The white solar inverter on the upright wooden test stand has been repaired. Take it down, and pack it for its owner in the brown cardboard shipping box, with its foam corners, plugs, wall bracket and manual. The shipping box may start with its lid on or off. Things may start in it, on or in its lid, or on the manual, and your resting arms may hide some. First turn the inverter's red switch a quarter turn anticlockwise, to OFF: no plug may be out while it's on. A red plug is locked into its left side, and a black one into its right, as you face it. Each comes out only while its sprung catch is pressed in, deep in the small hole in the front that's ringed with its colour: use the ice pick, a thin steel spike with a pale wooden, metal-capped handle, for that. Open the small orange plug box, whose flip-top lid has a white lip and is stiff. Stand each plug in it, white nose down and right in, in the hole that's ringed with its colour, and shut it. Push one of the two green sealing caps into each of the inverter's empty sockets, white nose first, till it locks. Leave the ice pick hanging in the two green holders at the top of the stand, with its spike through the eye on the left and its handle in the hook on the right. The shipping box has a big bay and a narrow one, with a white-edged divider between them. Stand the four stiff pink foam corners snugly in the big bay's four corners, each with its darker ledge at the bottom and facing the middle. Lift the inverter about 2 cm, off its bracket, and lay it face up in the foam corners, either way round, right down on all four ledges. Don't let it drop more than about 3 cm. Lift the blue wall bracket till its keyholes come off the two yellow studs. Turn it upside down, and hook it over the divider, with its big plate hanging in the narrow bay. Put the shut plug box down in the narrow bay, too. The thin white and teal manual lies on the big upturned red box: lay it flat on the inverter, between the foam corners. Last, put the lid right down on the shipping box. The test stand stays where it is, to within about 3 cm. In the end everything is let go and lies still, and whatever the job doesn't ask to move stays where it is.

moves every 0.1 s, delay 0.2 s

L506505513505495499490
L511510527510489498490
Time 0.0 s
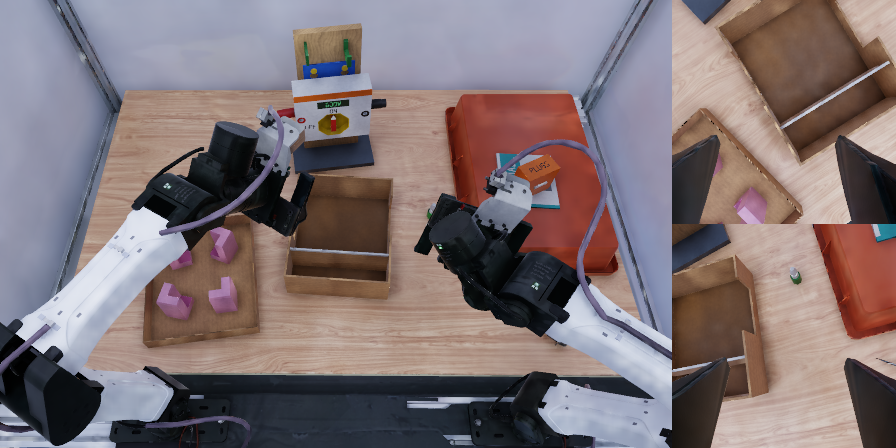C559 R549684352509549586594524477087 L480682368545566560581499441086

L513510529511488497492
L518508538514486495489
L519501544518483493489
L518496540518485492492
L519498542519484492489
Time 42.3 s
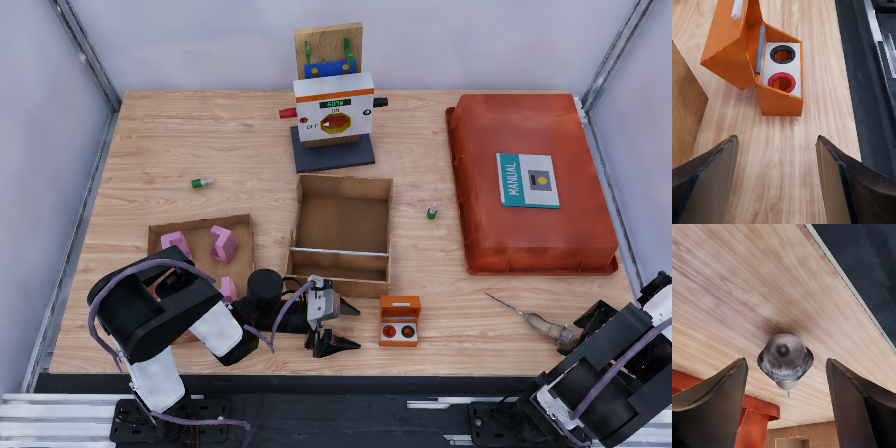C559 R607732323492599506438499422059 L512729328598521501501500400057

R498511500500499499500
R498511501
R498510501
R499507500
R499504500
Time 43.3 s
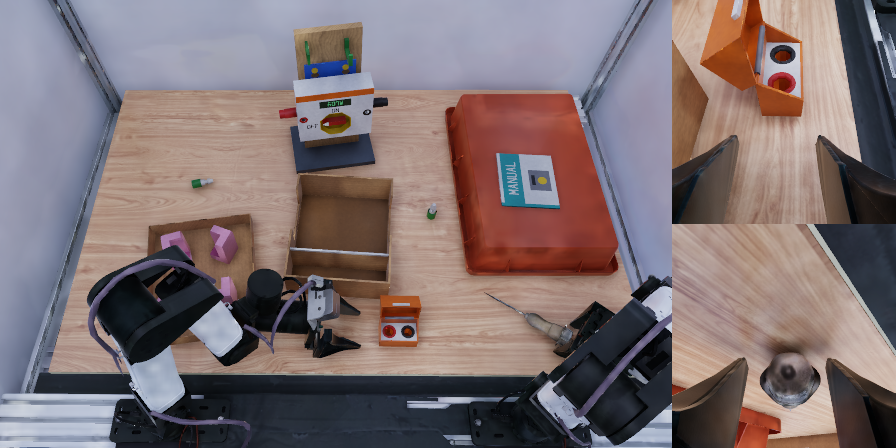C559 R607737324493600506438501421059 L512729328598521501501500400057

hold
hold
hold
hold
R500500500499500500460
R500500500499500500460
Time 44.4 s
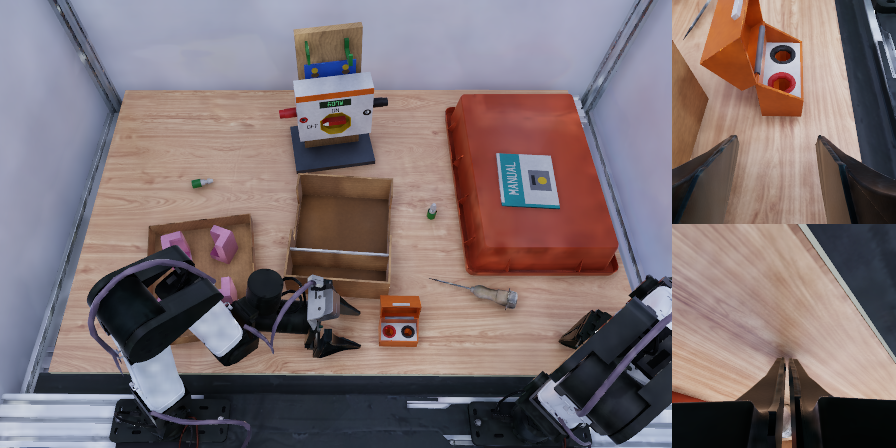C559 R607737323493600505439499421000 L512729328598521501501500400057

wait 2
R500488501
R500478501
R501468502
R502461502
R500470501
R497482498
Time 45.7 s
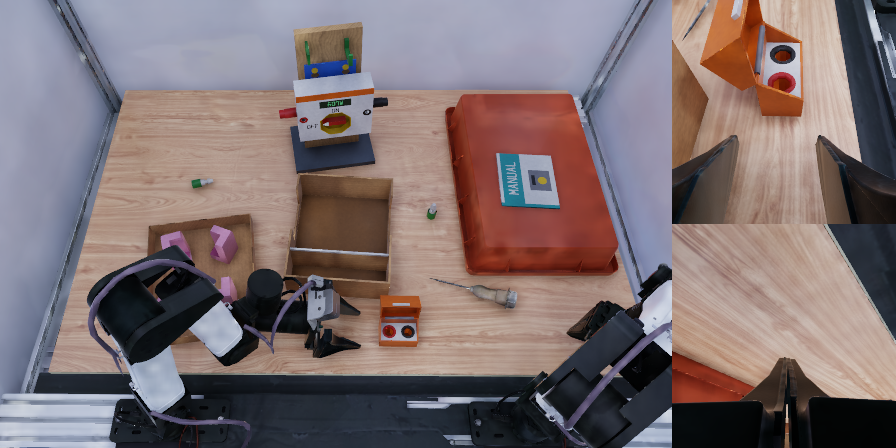C559 R607728324493600506439500421000 L512729328598521501501500400057

R502496502
hold
hold
hold
hold
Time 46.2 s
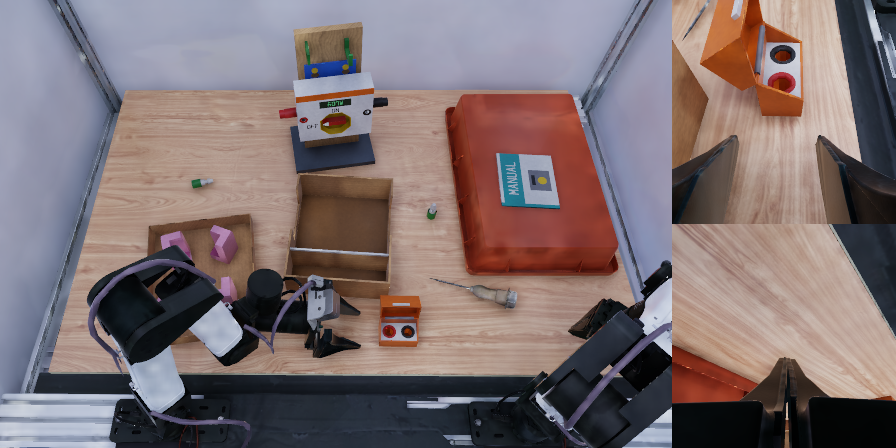C559 R607726324493600506439501421000 L512729328598521501501500400057

hold
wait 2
R498500502500492499514
R496500503501484499506
R495500505501477498506
R494500505501472498500
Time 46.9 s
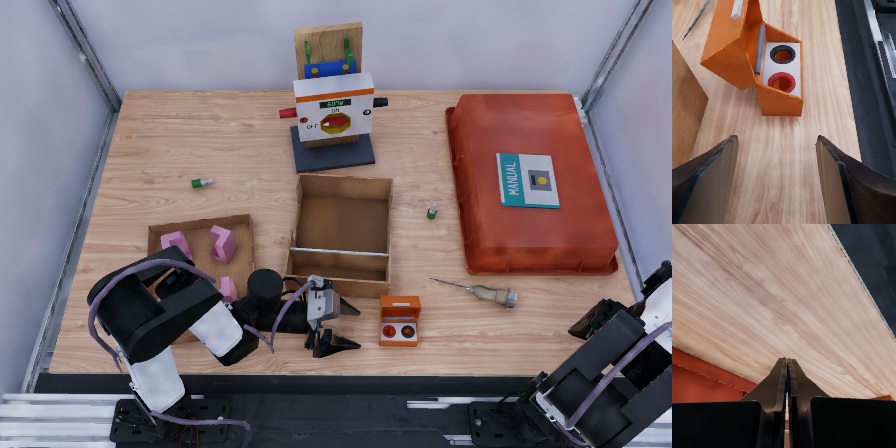C559 R606726324493600505442500419009 L512729328598521501501500400057

R494499505501471497500
R495499505501470497500
R496500504501470497505
R497500504501469497505
R497501503501469496505
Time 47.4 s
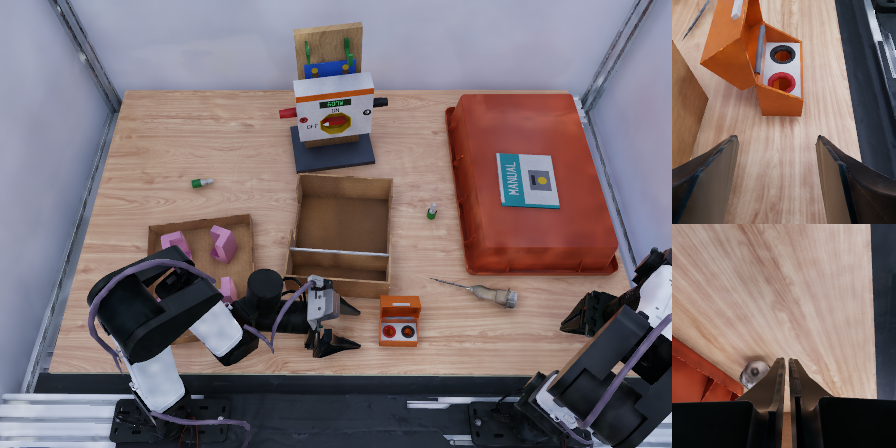C559 R603726327492600504471502404004 L512729328598521501501500400057

R497500504502469496500
R497500504502469496505
R498500504501470496500
R499501504501470496505
R499501504501470495500
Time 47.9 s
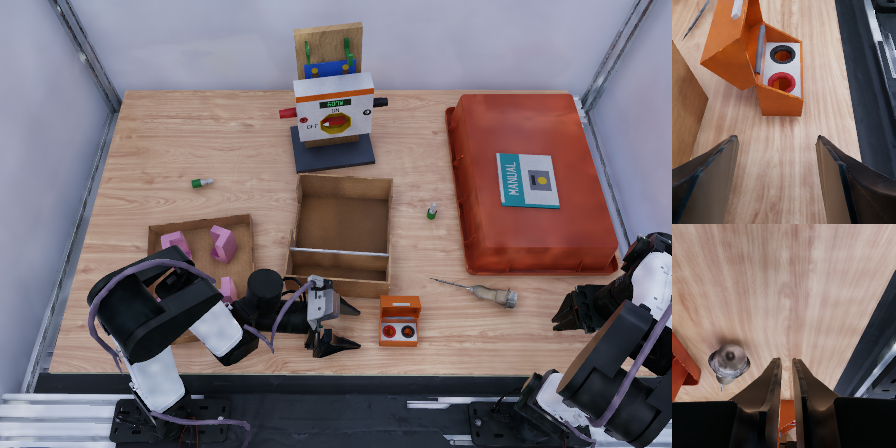C559 R600726328492600503506503400011 L512729328598521501501500400057

R499501504501469495500
R499500504502469495500
R499500505502469496500
R499500505502470496500
R499501506502470496506
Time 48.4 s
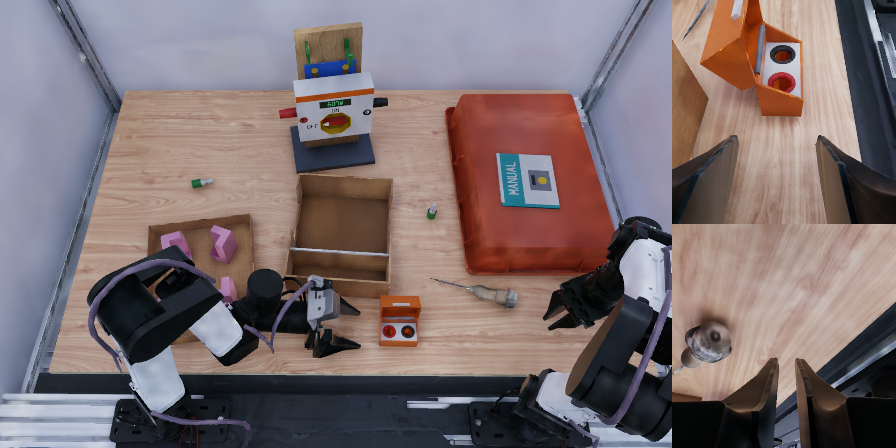C559 R597725330493600501541504409013 L512729328598521501501500400057

R499501506501469496506
R499501506502469496507
R500500507502469496500
R500500507502470496500
R500500507502470496500
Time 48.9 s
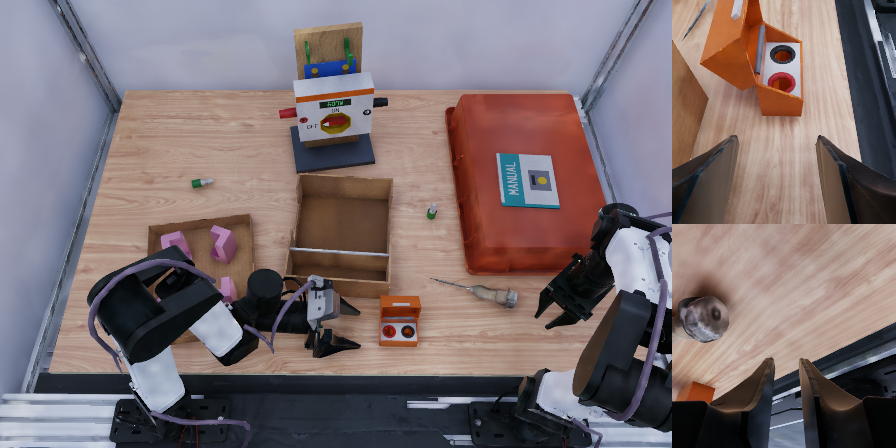C559 R594725331493600500570505429021 L512729328598521501501500400057

R499501507502470496500
R499501506502470497500
R499500507502469497506
R500500508503469497507
R499500508503469497507
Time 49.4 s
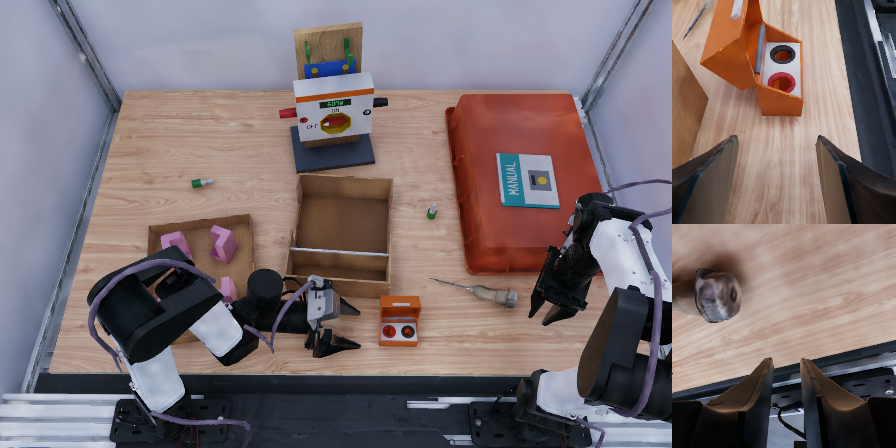C559 R591725333495600499590504457022 L512729328598521501501500400057

R499500508502469497500
R499500509502469497500
R499500509502469497500
R499500508502470497505
R498500508502470497505
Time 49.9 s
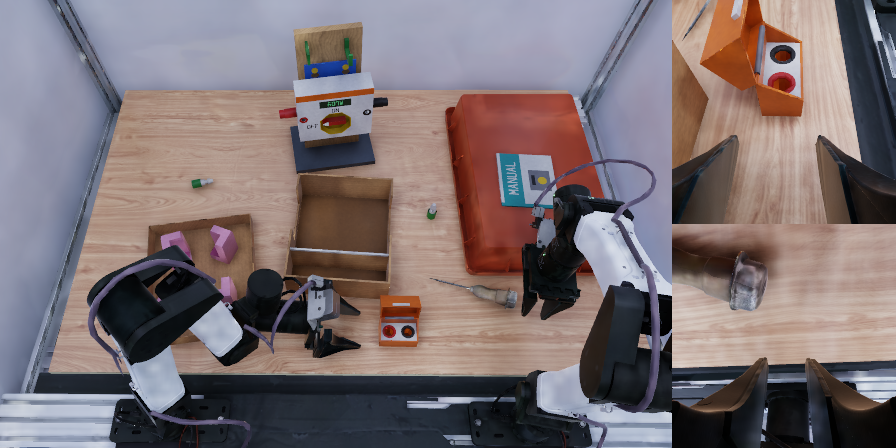C559 R588725335496600499600504492029 L512729328598521501501500400057

R498500509502470497505
R498500509502469497500
R498500509502469497500
R498499509502469497500
R498499509502469498505
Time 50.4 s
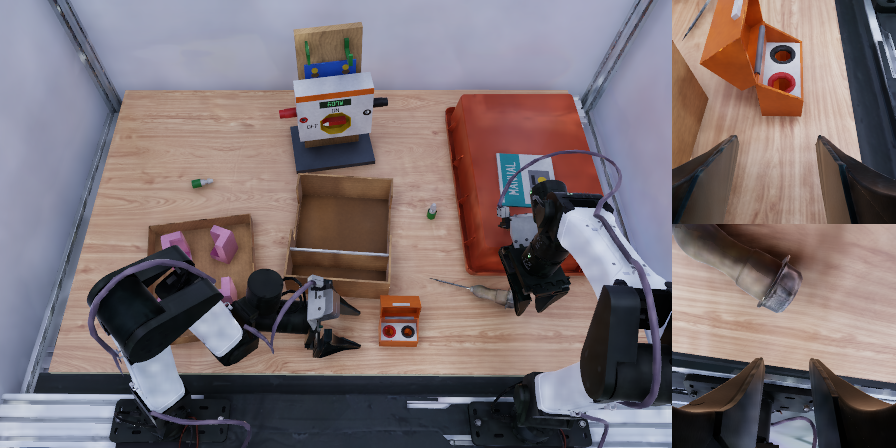C559 R586725336497600498596503527034 L512729328598521501501500400057

R498499509502469498505
R497499509502469498506
R497500509502469498500
R494499511502469498506
R492499512502469498505
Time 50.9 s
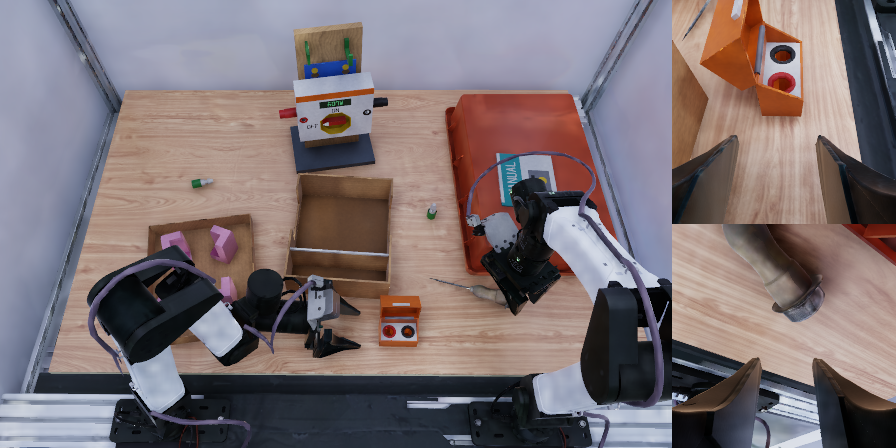C559 R583724338499600499581502559041 L512729328598521501501500400057

R486498516502469498507
R482498519502469498500
R480498521501471499500
R481498520501474499500
R486498516501479499500
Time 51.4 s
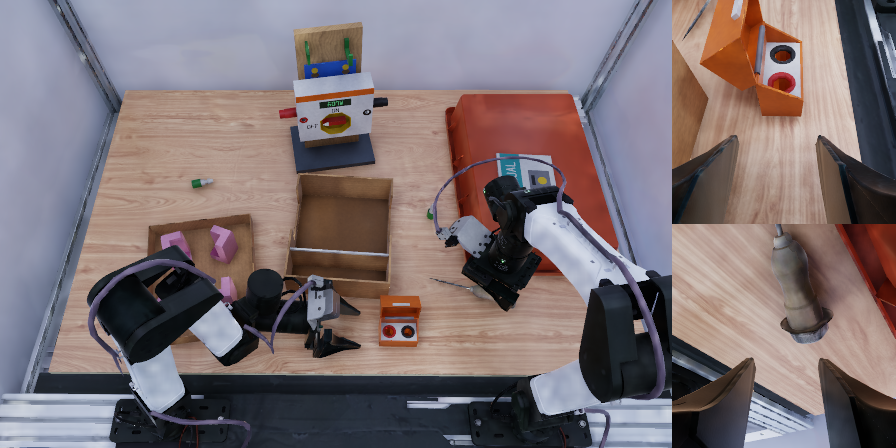C559 R577724343500600499554501584048 L512729328598521501501500400057

R493504510502485499500
R499508506502491499500
R503511503502494499500
R504514501501496499500
R505517500500497499500
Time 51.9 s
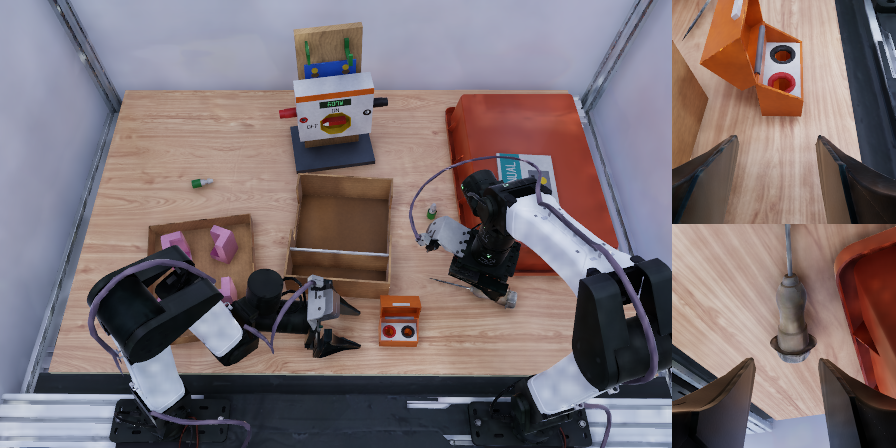C559 R573723347499600500539500592048 L512729328598521501501500400057

R505518499
R505518499
R504515499
R504512499
R504509499
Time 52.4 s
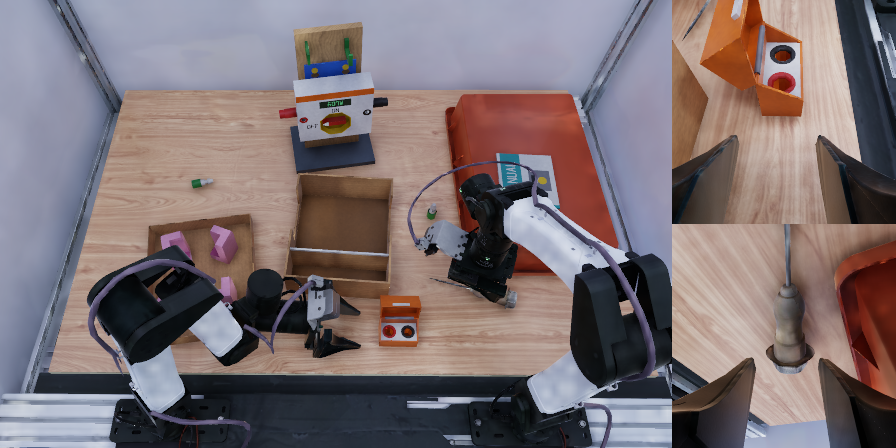C559 R573727347500600499537501593048 L512729328598521501501500400057

R504509498
R505508497
R505508497
R504506497
R503503500
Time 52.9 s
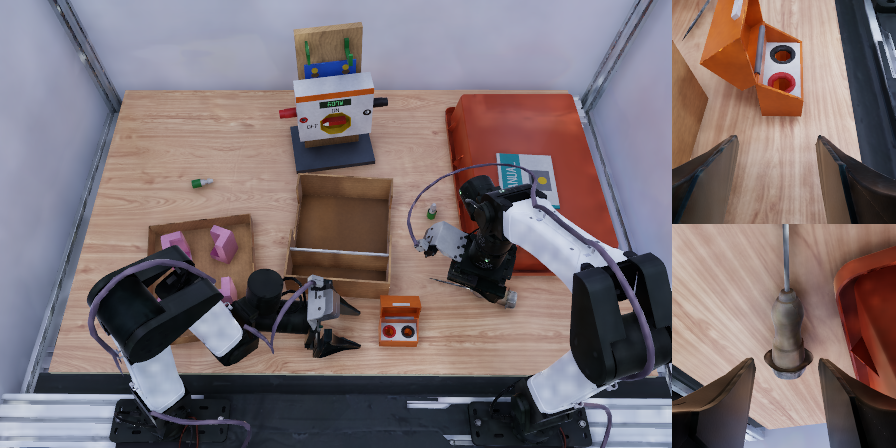C559 R574728347500600499536501593048 L512729328598521501501500400057

R501501501
hold
hold
hold
hold
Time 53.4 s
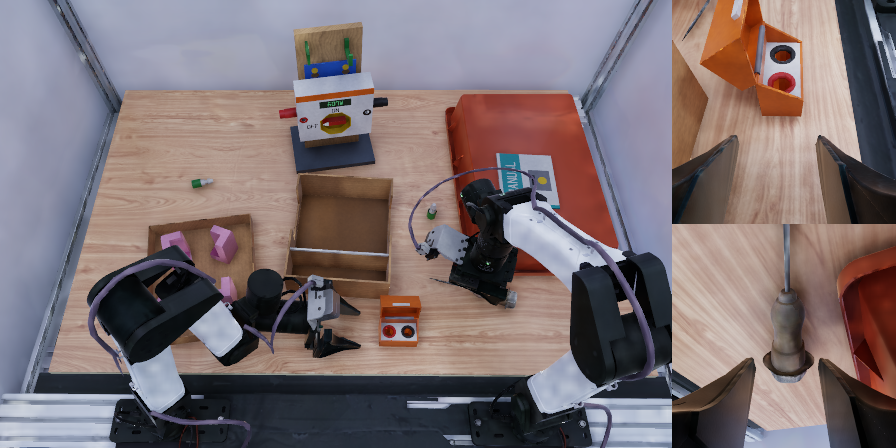C559 R574729347500600500536500593048 L512729328598521501501500400057

R503507499
R505512498
R506515498
R503512501
R501510503
R501509504
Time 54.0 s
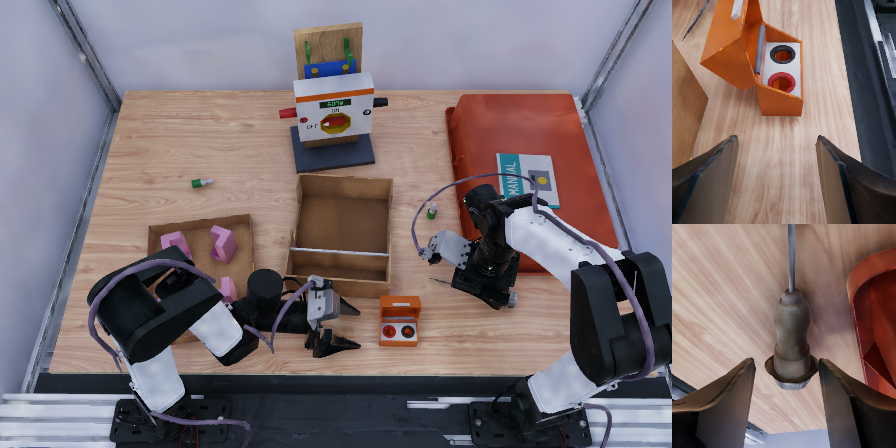C559 R576733345501600499537501593048 L512729328598521501501500400057

R502510502
R503510502
R502510502
R502509502
R501506502
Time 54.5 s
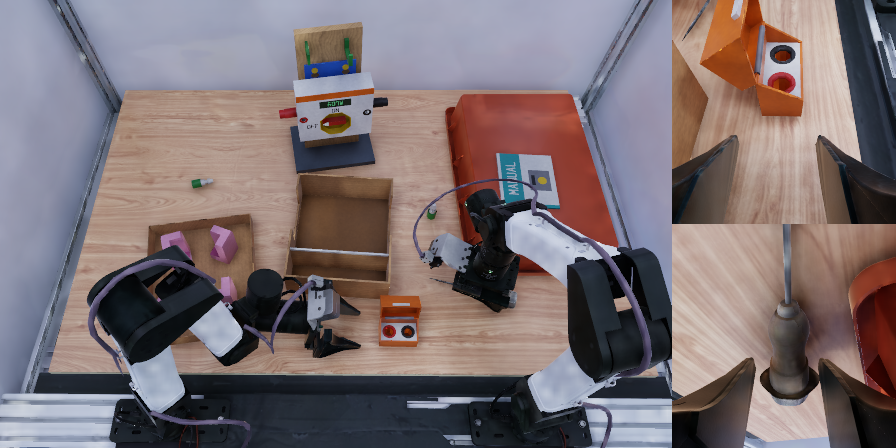C559 R577736346500600500536500593048 L512729328598521501501500400057

R500504502
R499502502
hold
hold
hold
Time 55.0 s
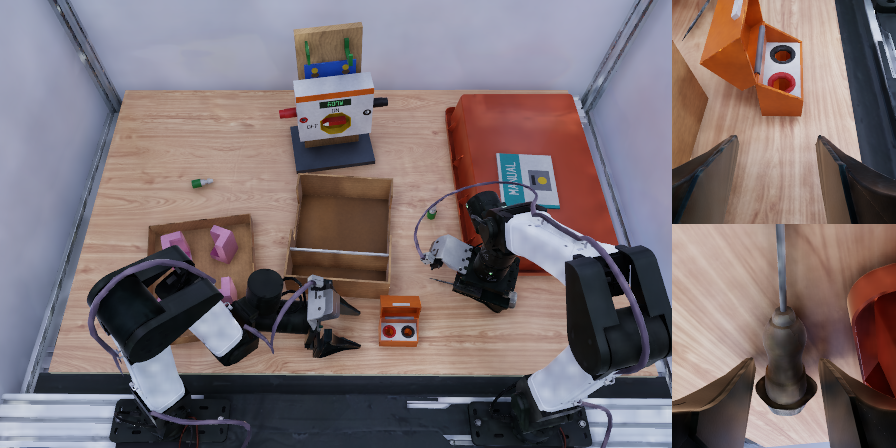C559 R577737346500600500536500593048 L512729328598521501501500400057

hold
hold
hold
hold
R500500500500500500460
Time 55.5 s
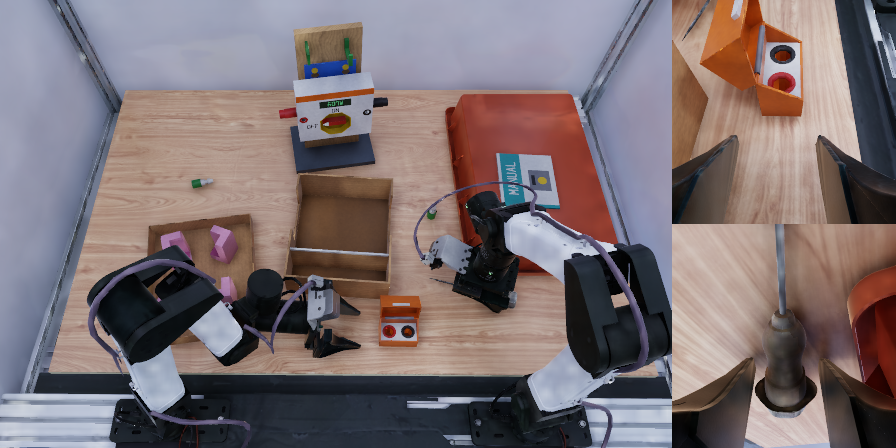C559 R577738346500600500536500593048 L512729328598521501501500400057

R500500500500500500460
R500500500500500500462
R500500500500500500472
R500500500500500500472
R500500500500500500472
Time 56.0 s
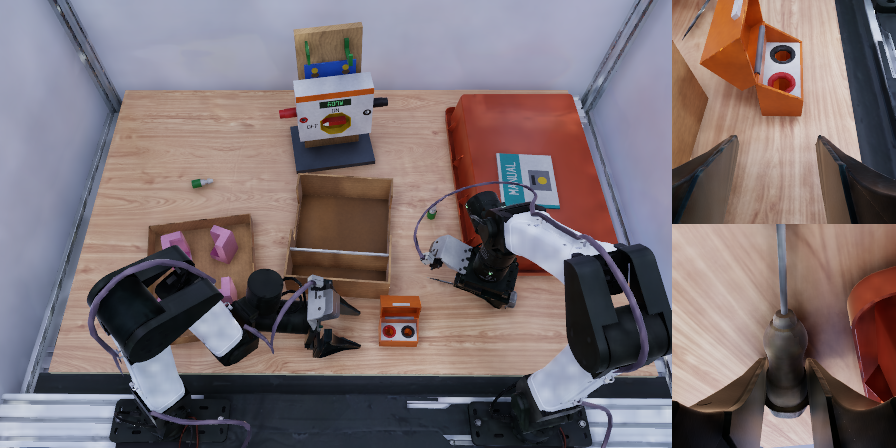C559 R577738346500600500536500593029 L512729328598521501501500400057

R500486500
R500473499
R500460500
R499448503
R499455504
R500470499
R501484495
